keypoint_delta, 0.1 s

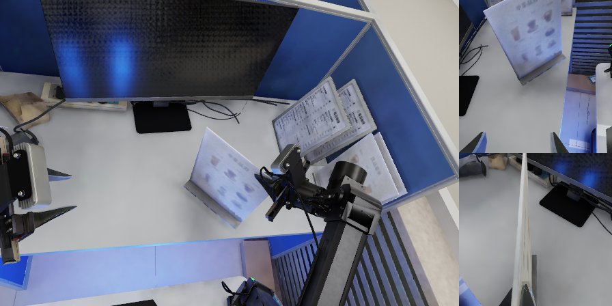R 240 537 283, -67 52 53, 60 -5 80, 3. L -122 462 169, 78 48 40, 37 16 -92, 45. Camera 878, 25 82 51, 96 -30 0

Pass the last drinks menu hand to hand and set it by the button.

R538501495518487536517488524 L501501502501502496497501504
